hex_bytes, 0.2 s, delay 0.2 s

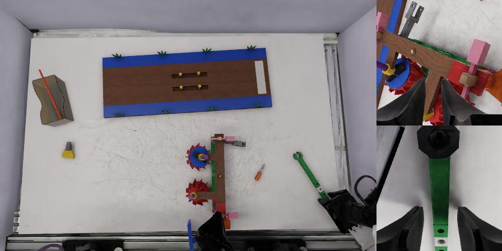R 478 822 -144, 9 99 -13, -86 1 -50, 35. L 94 662 -166, 63 41 65, 35 61 -72, 13. Camera 841, 1 99 13, 100 -1 0

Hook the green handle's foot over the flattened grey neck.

7FF7F67F9800800800FFF800800800800800800DB2
